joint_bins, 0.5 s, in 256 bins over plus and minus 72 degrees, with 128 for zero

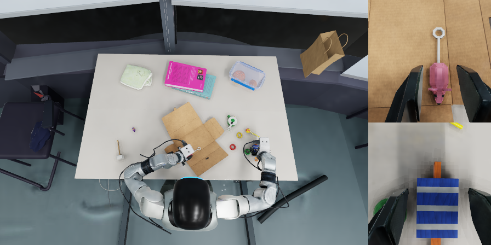R joints -18 -66 4 22 52 51 18, 286 -380 17, 53 -3 -85, -7 -100 0, 57. L joints -45 45 -44 -30 -69 60 17, 249 -5 42, 37 -58 -72, -85 -52 -1, 33. Camera 57 32 1079, 33 -1 -94, 2 -100 1

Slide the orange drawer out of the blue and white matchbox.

128 128 128 128 128 128 128 178 127 128 129 127 126 129 129 99
